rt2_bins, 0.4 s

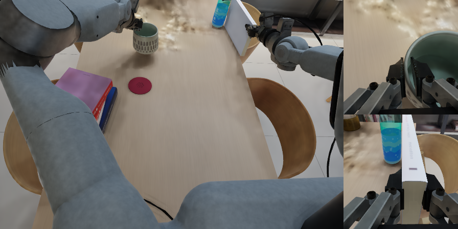R 858 -249 131, 93 10 -35, 10 -99 -1, 19. L 826 216 113, 67 -19 -71, -27 -96 0, 9. Camera -25 193 693, 59 -12 -79, -7 -99 10

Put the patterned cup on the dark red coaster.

0 157 121 128 130 128 142 255 66 133 129 129 129 92 255
